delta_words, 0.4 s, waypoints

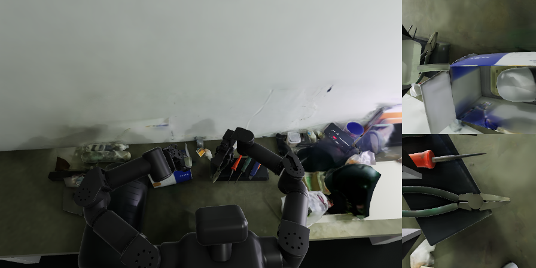R 99 1169 636, -5 100 3, -86 -5 50, 64. L -98 1036 544, 39 87 29, -23 -21 95, 48. Camera 1290, -2 82 57, 100 2 0

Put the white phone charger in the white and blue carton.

R right 0 tipaway 0 open 1 L left 42 down 11 away 81 tipaway 6 cw 11 tipleft 7 close 44
